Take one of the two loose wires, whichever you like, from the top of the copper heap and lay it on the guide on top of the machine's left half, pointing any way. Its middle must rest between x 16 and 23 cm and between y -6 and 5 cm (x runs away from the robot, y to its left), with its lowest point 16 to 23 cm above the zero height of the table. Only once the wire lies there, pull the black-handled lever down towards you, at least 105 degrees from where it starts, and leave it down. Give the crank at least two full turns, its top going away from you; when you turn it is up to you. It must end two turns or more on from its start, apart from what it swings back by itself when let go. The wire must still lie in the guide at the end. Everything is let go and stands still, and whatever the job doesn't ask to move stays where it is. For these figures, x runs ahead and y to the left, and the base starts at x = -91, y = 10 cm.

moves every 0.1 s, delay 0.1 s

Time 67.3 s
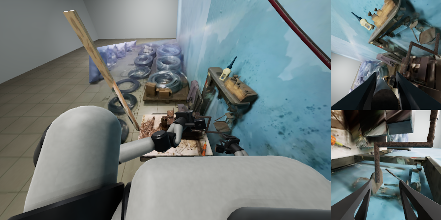C546 R597655334483541590503409542050e608588219 L541603339567522571526583450035e431583272

L499525487510504511500
L500523487507503509500
L499519491506502507500e501507491
L500516493507503506500e502509490
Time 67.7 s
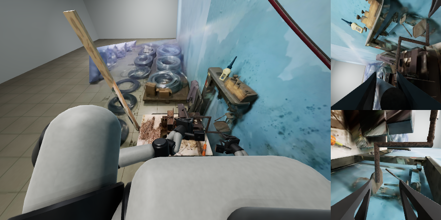C546 R597655334483541590503409542050e608588219 L541611335568522570513590459035e431582272

L500521491505503506500
L500518492504502506500
L501512494504502504500
L502509495503502503500
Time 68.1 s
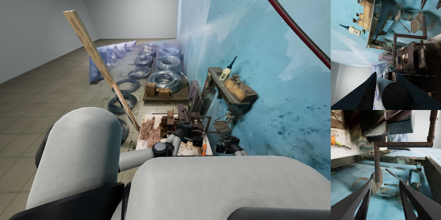C546 R597655334483541590503409542050e608588219 L540617333568522570504594466035e432584270

L501507496503501503500e501508490
L501507495503501503500e501509488
L501510493501501502500
L501509494502502502500
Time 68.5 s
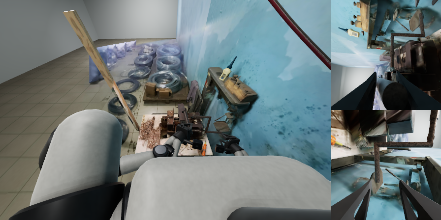C546 R597655334483541590503409542050e608588219 L540620332568521570501595470035e432586268

L501506496
L501502497
L501500497
L501500498
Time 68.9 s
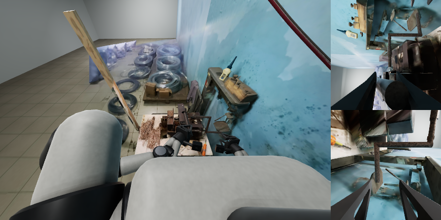C546 R597655334483541590503409542050e608588219 L540622332569522569498596471035e432587268

L501500498
L501500497
L501499498
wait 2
L494498494500500500525
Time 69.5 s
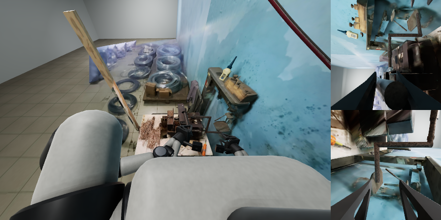C546 R597655334483541590503409542050e608588219 L541622332569522569498596472035e432586267

L489496488500500500525
L480494480499500501515
L475494478
L480497486e485487485
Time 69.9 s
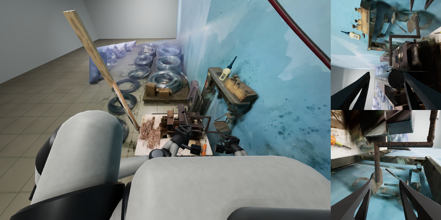C546 R597655334483541590503409542050e608588219 L537619326570521569499596472058e428583265

L481490487e485484486
L480480481
L482480483
L484486493
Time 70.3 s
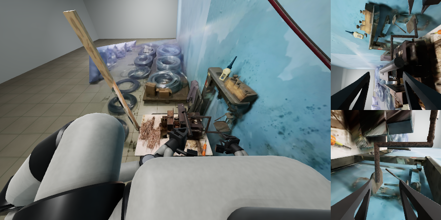C546 R596655334483541590503409542050e608588219 L530613318570521568500596470058e422576260

L491492498
L496497500
L497500501
L498500501
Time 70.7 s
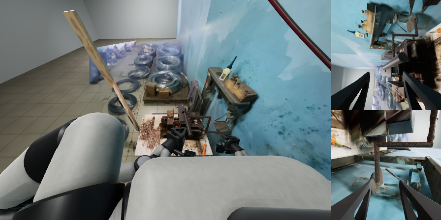C546 R596655334483541590503409542050e608588219 L528610317569522569499596471058e419571259

L498500501
L498500502
L498500501
hold
hold
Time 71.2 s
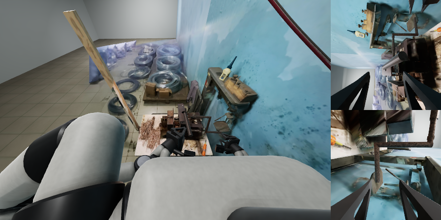C546 R596655334483541590503409542050e608588220 L527611317569522569498596471058e419571259

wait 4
R500506506501500500507
R501512513501500500507
R504516524
R506512535504501498500e486523529
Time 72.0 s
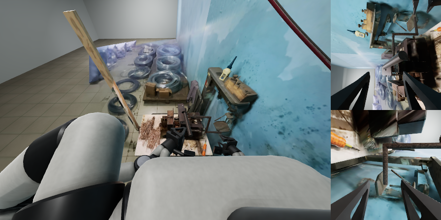C546 R596662334483544588504411545056e607591223 L527610317569522569498596471058e419571259

R505506531505501498500e484522522
R500507529504501500500
R499513530
R498508534
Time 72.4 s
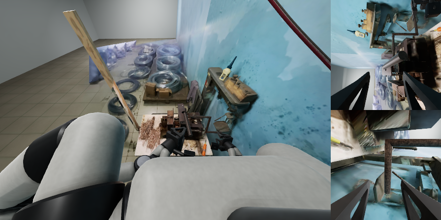C546 R597669344485542590502410543056e602598232 L527610317569522569498596471058e419571259

R498501535503500500500e483515528
R497497527503500500500e483513518
R497500517
R499500509501500500460
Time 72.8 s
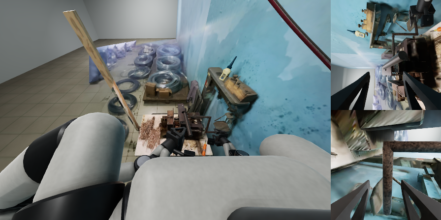C546 R596672353485540590502409541056e597603241 L527610317569522569498596471058e419571259

R501498506501499500460
R499496504501499500470
R499497503500500500491
R499500502
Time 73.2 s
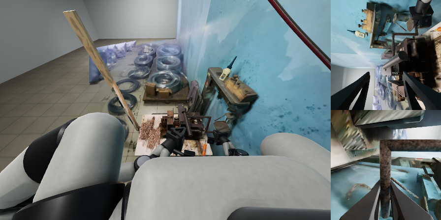C546 R597671355485539591502408539015e596603242 L527610317569522569498596471058e419571259

R498500501
hold
R499498497501500500507
R499496493
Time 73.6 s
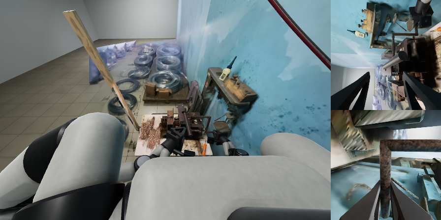C546 R596671355485539591502408540015e596603242 L527610317569522569498596471058e419571259

R499490487505501499500e491505480
R499487480507502499500e488506472
R500481476509503500500
R498477474511502499500
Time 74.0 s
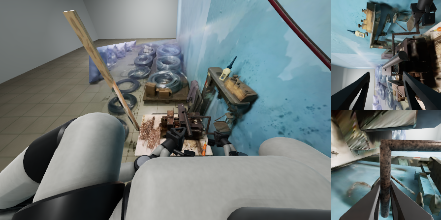C546 R596669350487536592502407537016e594604235 L527610317569522569498596471058e419571259

R497470474512502499500
R498465474513502499500e484499463
R499460477510501499500e482498463
R500459479507502500500
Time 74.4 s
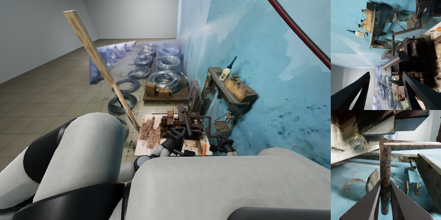C546 R595661339490527596501404527016e590603221 L527610317569522569498596471058e419571259

R499456485505502500514
R499453490505502499500
R498452495504501499496e483495477
R498451497504500500490e480498481
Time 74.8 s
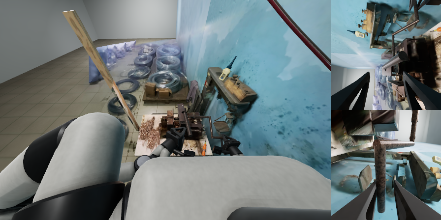C546 R595648332492525596501403526027e585601209 L527610317569522569498596471058e419571259

R498445504506500500494
R497443509506500500500
R500500500500500500500 B500500500
R500500500500500500500 B500500500
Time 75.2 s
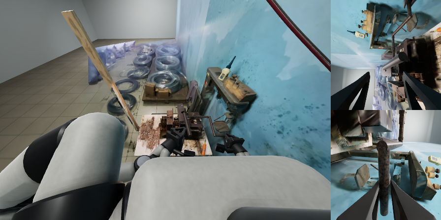C546 R594636332492525597501403525019e579601205 L527610317569522569498596471058e419571259

R500528493492500502500
R502496499
R500495500
R500495500e508496499
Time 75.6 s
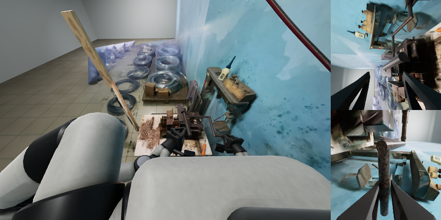C546 R594642331492530595502405530019e577602206 L527610317569522569498596471058e419571259

R500495500503500500538
R500495500503500500538e498501500
R500497499501500500523e494502500
hold
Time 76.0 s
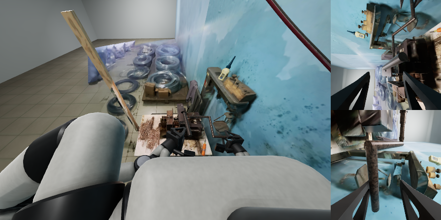C546 R594641331492528596502404529054e578602206 L527610317569522569498596471058e419571259

R501498500
R501498501
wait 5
R500492503505500499463
R501486506509500499463
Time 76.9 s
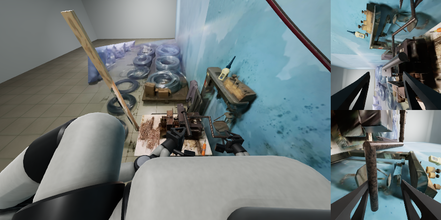C546 R594641331491529595501404529049e577602206 L527610317569522569498596471058e419571259

R500476508510500500477
R498471508506500500500e484507503
R498465510504500500500e481508503
R497464511503500501500
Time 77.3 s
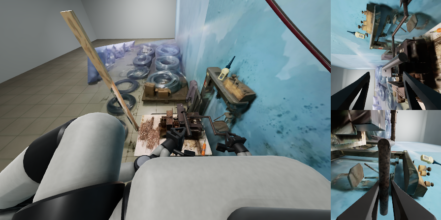C546 R594634331492522597500403523020e574603205 L527610317569522569498596471058e419571259

R497463515503500501500
R496462517504499501500
R496461523504499501500e489513519
R497460528504500500500e488516526
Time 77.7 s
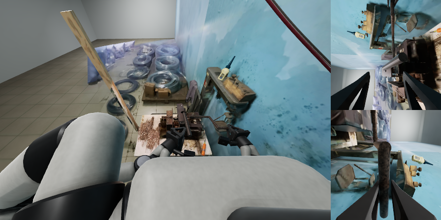C546 R594622335492521598500402521020e572604207 L527610317569522569498596471058e419571259

R498461535501500501500
R499464538496500501500
R499470540495500501493
R499475539495499500493e510511541
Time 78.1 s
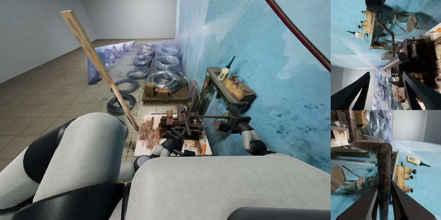C546 R594610347494525597501403525018e571609217 L527610317569522569498596471058e419571259

R498482530497499501500e506508534
R500486532497501501500
R500489537496502500500
R500489536495501499500
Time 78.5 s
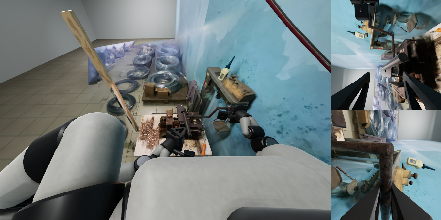C546 R595605359495532594502405533015e575612229 L527610317569522569498596471058e419571259

R501495535493501499500
R502500538490502499500
R501500535491502499500
R502505533491502499500
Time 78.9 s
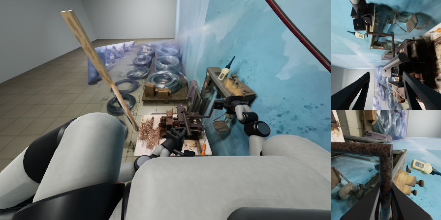C546 R596605372498544590502410544015e579612243 L527610317569522569498596471058e419571259

R502511535489502499500
R502510532489501499500
R502514528490501499500
R502519529489501499500
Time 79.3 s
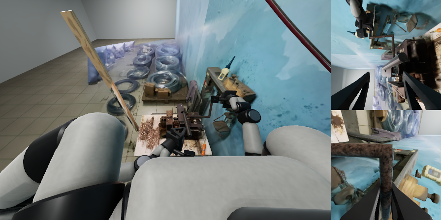C546 R597610383501556583503417556015e583609256 L527610317569522569498596471058e419571259

R502518526489500499500
R502521523491500499500
R502526522492500499500
R502525520492500500500
